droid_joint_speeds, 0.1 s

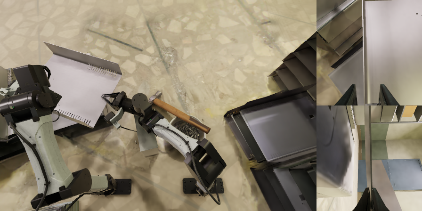R joints 44 107 76 33 -26 -90, 357 211 303, 35 94 3, -1 -2 100, 3. L joints 17 94 122 -87 -32 -41, 295 415 368, 26 64 -72, 92 -39 0, 25. Camera 67 -17 881, 40 1 -92, -1 -100 -1

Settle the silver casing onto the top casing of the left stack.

[0.00, 0.00, 0.01, -0.01, 0.00, 0.00, 1.00, 0.00, 0.00, 0.00, 0.00, 0.01, 0.00, 1.00]
